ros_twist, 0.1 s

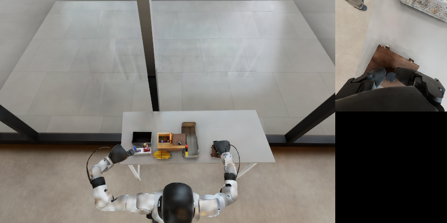R 350 -259 48, 4 8 -100, 92 38 6, 15, tips -19 88 122, -17 111 114, -53 60 56. L 241 282 174, 30 -12 -95, 48 -84 25, 46, tips 4 55 129, 5 110 133, 42 40 58. Camera -97 22 1204, 53 4 -85, 5 -100 -1

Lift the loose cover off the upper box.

right_twist: {linear: {x: -0.007, y: -0.003, z: -0.035}, angular: {x: -0.02, y: 0.02, z: 0.01}}
right_gripper: {position: 0.000}
right_thumb: {thumb_x: 0.000, thumb_y: 0.000, thumb_z: 0.000}
right_index: {index_x: 0.000, index_y: 0.000, index_z: 0.000}
right_middle: {middle_x: 0.000, middle_y: 0.000, middle_z: 0.000}
left_twist: {linear: {x: 0.000, y: 0.000, z: 0.000}, angular: {x: 0.00, y: 0.00, z: 0.00}}
left_gripper: {position: 0.044}
left_thumb: {thumb_x: 0.000, thumb_y: 0.000, thumb_z: 0.000}
left_index: {index_x: 0.000, index_y: 0.000, index_z: 0.000}
left_middle: {middle_x: 0.000, middle_y: 0.000, middle_z: 0.000}
